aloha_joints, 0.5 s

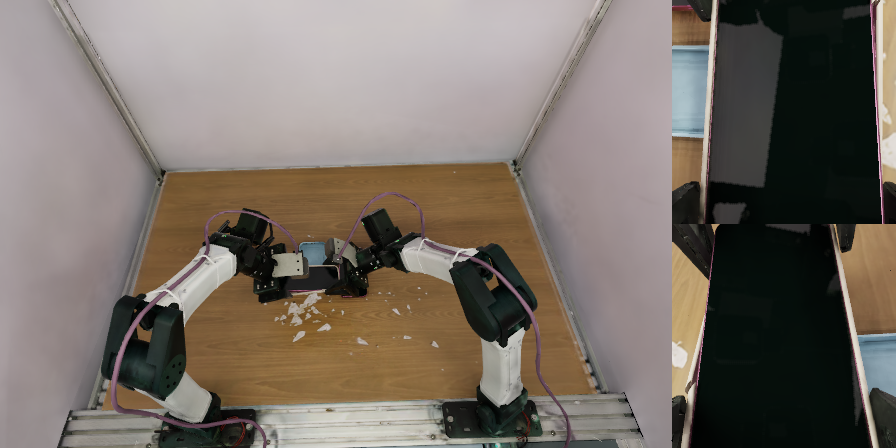R joints 32 114 70 -12 -51 -41, 316 37 83, -10 85 -52, 99 4 -12, 77. L joints -18 93 64 -43 22 67, 308 139 92, 14 -44 -89, -99 -5 -13, 78. Camera -123 17 952, 57 0 -82, -3 -100 -2
[-0.306, 1.630, 1.110, -0.755, 0.388, 1.177, 0.87, 0.553, 1.989, 1.218, -0.201, -0.884, -0.710, 0.86]

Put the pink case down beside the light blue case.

[-0.258, 1.818, 1.331, -0.990, 0.507, 1.276, 0.41, 0.564, 1.901, 1.050, 0.057, -0.807, -0.654, 0.41]
